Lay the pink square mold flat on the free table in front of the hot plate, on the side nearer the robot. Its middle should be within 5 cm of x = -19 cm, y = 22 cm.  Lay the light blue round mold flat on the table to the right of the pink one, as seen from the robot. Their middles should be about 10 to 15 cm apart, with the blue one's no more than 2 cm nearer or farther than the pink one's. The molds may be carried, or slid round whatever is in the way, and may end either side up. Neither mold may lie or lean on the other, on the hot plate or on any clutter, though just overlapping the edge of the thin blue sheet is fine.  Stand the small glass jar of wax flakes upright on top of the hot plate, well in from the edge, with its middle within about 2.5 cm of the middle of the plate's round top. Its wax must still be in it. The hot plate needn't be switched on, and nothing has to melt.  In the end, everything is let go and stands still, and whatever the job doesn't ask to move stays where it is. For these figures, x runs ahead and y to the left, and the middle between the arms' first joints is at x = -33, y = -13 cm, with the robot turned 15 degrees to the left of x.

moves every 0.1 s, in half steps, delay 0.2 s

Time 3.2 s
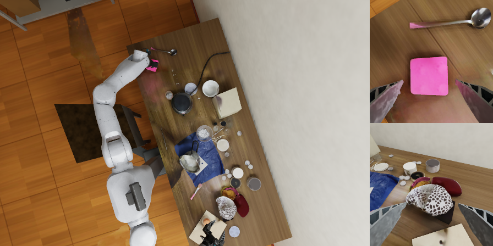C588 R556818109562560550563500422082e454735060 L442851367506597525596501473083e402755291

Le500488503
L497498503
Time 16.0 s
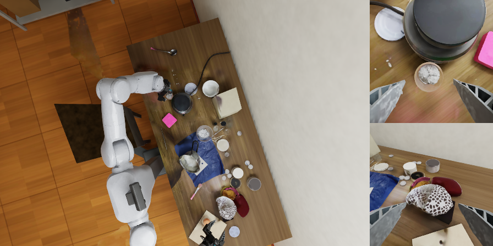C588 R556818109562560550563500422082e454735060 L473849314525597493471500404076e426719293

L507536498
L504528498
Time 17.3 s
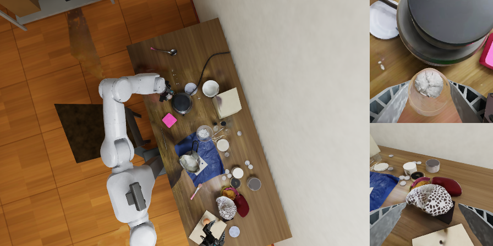C588 R556818109562560550563500422082e454735060 L474848313524597492472499404054e425719293

L510424503
L506458502
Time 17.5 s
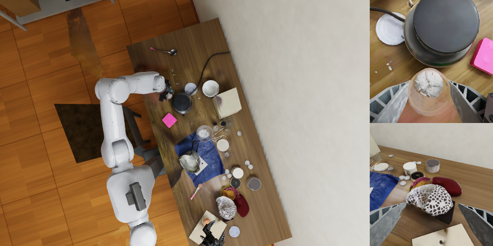C588 R556818109562560550563500422082e454735060 L475839312525597492472499404054e425713291

L504484501
hold
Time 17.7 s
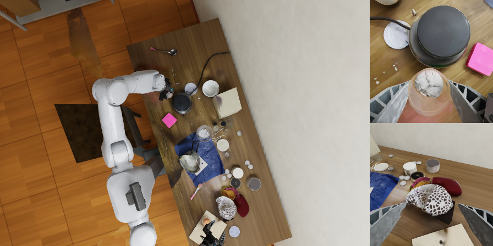C588 R556818109562560550563500422082e454735060 L476834313525597492471500404054e425709289

Le492502501
Le492502501
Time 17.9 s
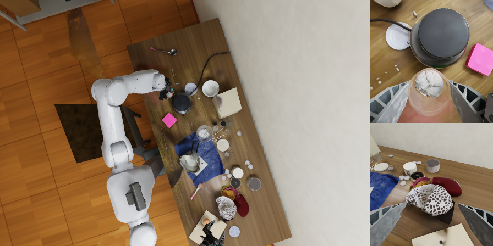C588 R556818109562560550563500422082e454735060 L476834313525597492471500404054e424709289

hold
hold
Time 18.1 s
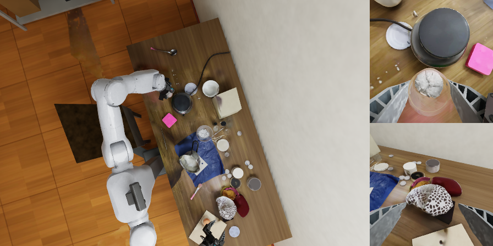C588 R556818109562560550563500422082e454735060 L476834313525597493471500404054e424709289

hold
hold
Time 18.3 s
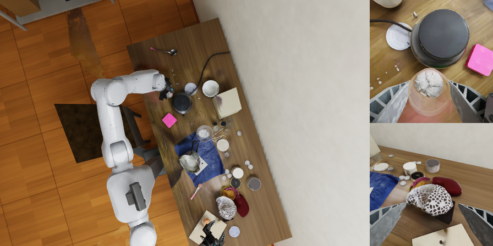C588 R556818109562560550563500422082e454735060 L476834313525597492472500404054e424709289

L517482488500498500490
L536464475500494500490
L555468467501492498490
L561484462503492500490
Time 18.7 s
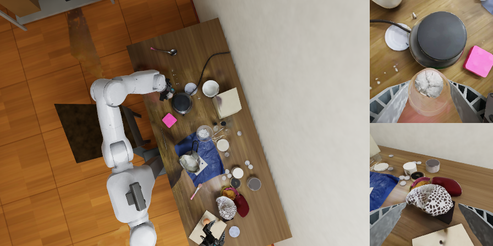C588 R556818109562560550563500422082e454735060 L479831310525597492474499403054e424707288

L559494458500494500490
L558502457500494500490
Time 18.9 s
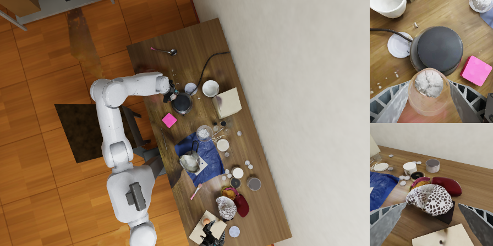C588 R556818109562560550563500422082e454735060 L483829307525597494477500403054e425706288

L558508460500492500490
L548508462500494500490
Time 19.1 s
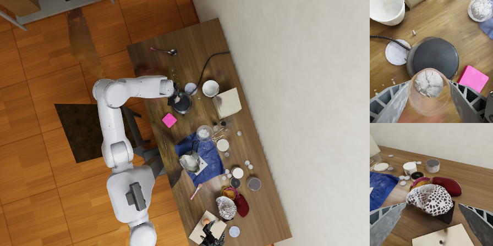C588 R556818109562560550563500422082e454735060 L491829302525597495481500402054e428707288

L526520480
L509532492500498500490
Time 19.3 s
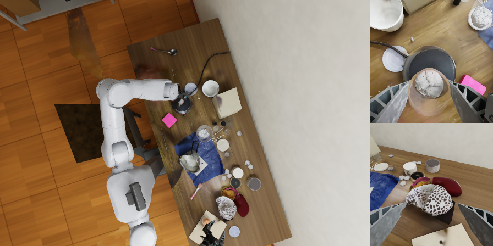C588 R556818109562560550563500422082e454735060 L497830298525597496484500401054e430708289

L500530500
L500522500
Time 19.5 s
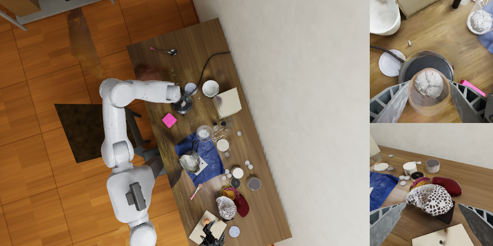C588 R556818109562560550563500422082e454735060 L498833297525597496484500401054e432710289

L500510503500498500519
L500502503500498500519
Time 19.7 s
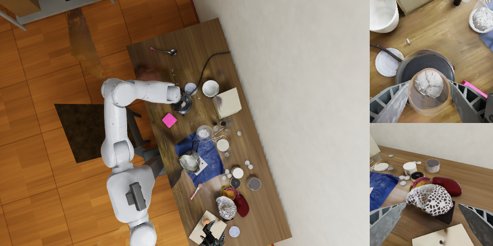C588 R556818109562560550563500422082e454735060 L498835297525597496484500401054e433712290

L502500504500500500514
hold
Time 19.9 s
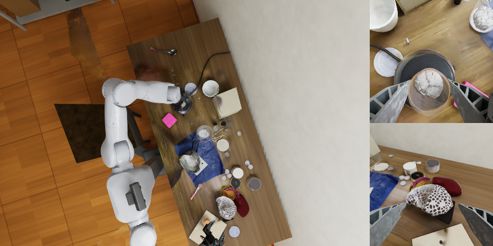C588 R556818109562560550563500422082e454735060 L498835297525597495485499401070e433712290

hold
hold
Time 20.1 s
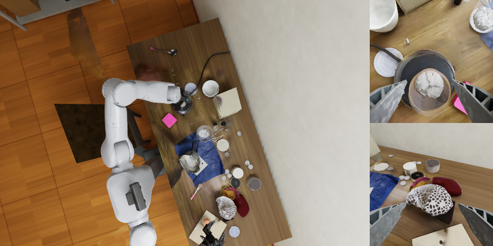C588 R556818109562560550563500422082e454735060 L498835297525597495485499401071e433712290

hold
L499474502
L500450500
L502432504
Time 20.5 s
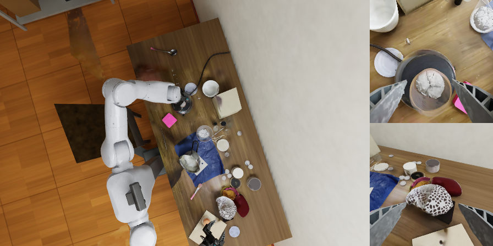C588 R556818109562560550563500422082e454735060 L497834297525597495485499401071e433711290

L498428509e461466484
L489420532501500498507e455464482
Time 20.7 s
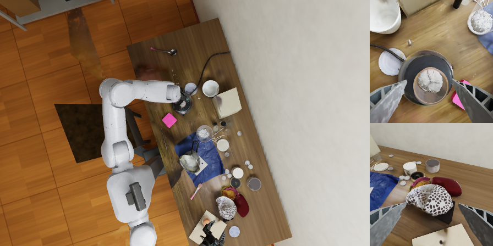C588 R556818109562560550563500422082e454735060 L497829297525597495485499401071e430708289

L484414549500500497507
L480416561504498498508
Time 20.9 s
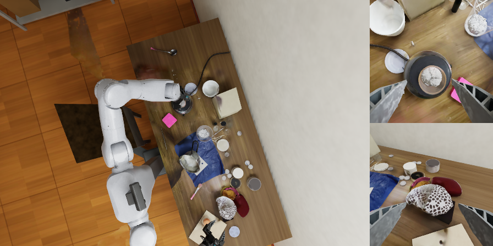C588 R556818109562560550563500422082e454735060 L496820299525597494484498401074e426704286

L478420559504498498505
L488452534
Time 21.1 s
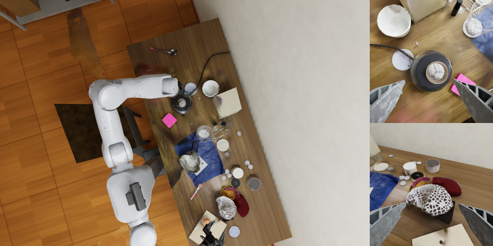C588 R556818109562560550563500422082e454735060 L494811305525597495484499401079e422700284

L499482514
L500500500
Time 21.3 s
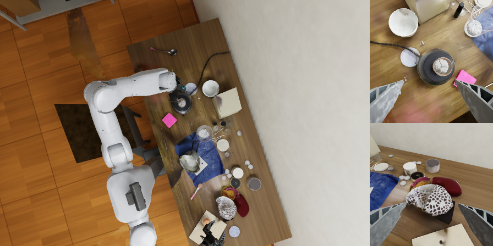C588 R556818109562560550563500422082e454735060 L492805309526597496485500401081e421698282

hold
hold
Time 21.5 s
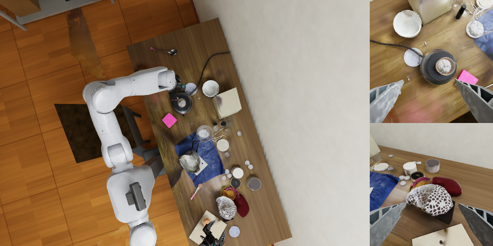C588 R556818109562560550563500422082e454735060 L492805309526597496485500401081e421697282

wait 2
R511514483496502505500
R522526466493504512500
R531534455490506515500
R536538452489506514500
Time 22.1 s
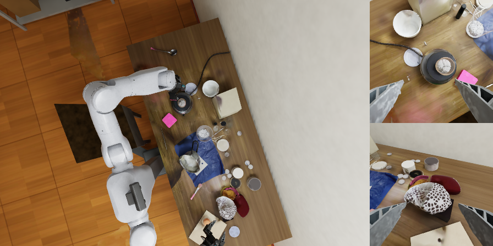C588 R557821106560565548562501421082e456736060 L492805309526597496485500401081e421697282

R533536459489506514500
R533536459490506515500
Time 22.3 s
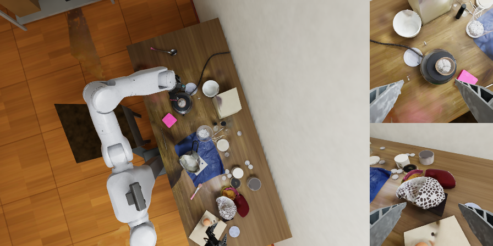C588 R561824101557569543560501420082e460737061 L492805309526597496485500401081e421697282

R534536455490504515500
R532536457490504515500
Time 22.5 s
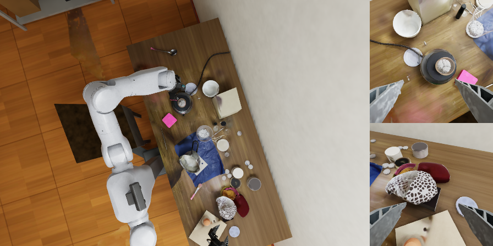C588 R564828096554574540558501418082e465738061 L492805309526597496485500401081e421697282

R533538459490506515500
R537542458489506517500
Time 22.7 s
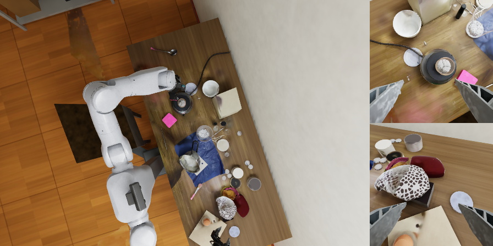C588 R567832091551579536556501417082e469739062 L492805309526597496485500401081e421697282

R533538462490506515500
R535542469489506514500
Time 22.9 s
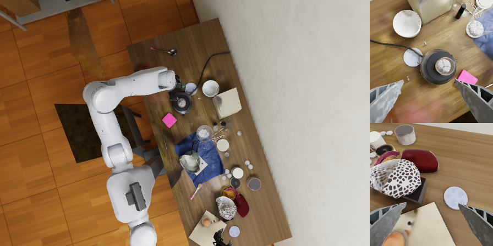C588 R570836086547583531554502416082e475741063 L492805309526597496485500401081e421697282

R534550471489506517500
R532548479490504515500
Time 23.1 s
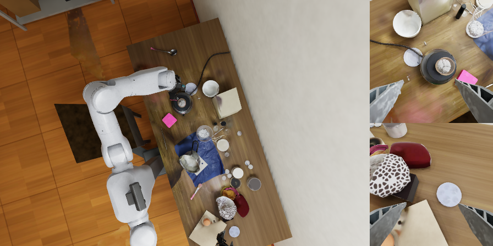C588 R574840082543586527551501414082e481742066 L492805309526597496485500401081e421697282

R520530491494502508500
R515526494497502507500
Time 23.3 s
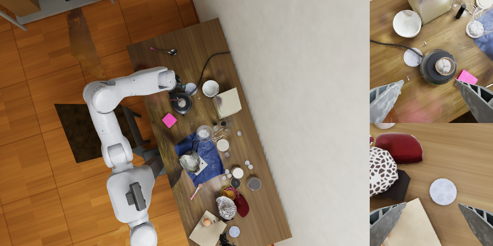C588 R577844080539589523550501413082e486744068 L492805309526597496485500401081e421697282

R514528488495502509500
R516526493494502508500
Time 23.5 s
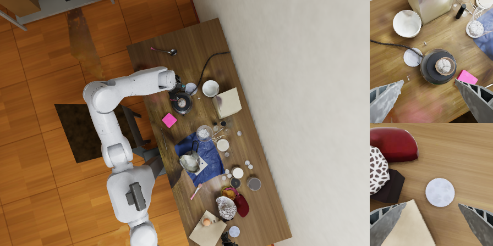C588 R579847079537590522549501413082e490746070 L492805309526597496485500401081e421697282

R512522497495502506500
R508518496498502506500
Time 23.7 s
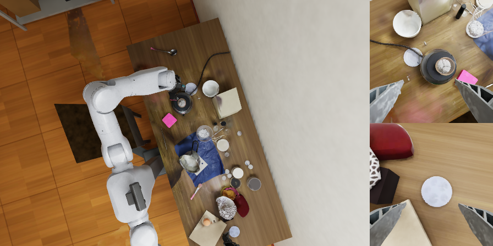C588 R580849078535591520548500412082e493747072 L492805309526597496485500401081e421697282

R507516495
R505514497497500503500
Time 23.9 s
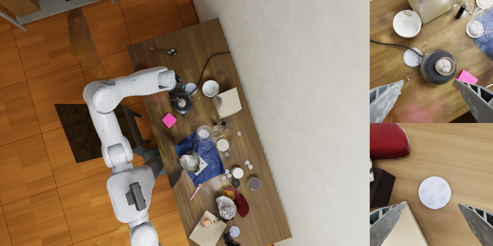C588 R582851077533592518548500412082e496748074 L492805309526597496485500401081e421697282

R504512498
R504510498497500503500
